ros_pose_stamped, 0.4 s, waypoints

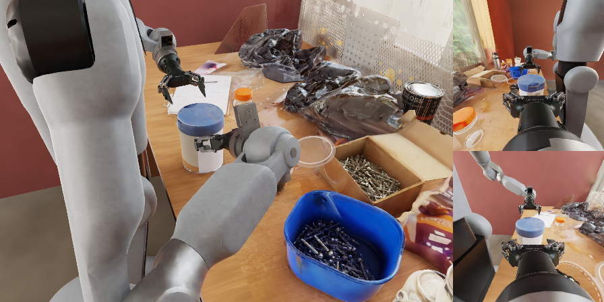R 255 57 148, -7 90 -43, 100 8 0, 102. L 239 230 165, 7 -96 -25, -100 -7 0, 102. Camera 27 -646 653, 28 75 -60, 94 -35 0
right_pose: {position: {x: 0.2550, y: 0.0569, z: 0.1475}, orientation: {x: -0.574, y: -0.620, z: -0.363, w: 0.393}}
right_gripper: {position: 0.1018}
left_pose: {position: {x: 0.2390, y: 0.2298, z: 0.1647}, orientation: {x: 0.580, y: -0.539, z: 0.448, w: 0.415}}
left_gripper: {position: 0.1018}

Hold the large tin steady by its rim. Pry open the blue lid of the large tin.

right_pose: {position: {x: 0.2529, y: 0.0682, z: 0.1458}, orientation: {x: -0.571, y: -0.622, z: -0.362, w: 0.395}}
left_pose: {position: {x: 0.2396, y: 0.2190, z: 0.1624}, orientation: {x: 0.581, y: -0.539, z: 0.448, w: 0.414}}
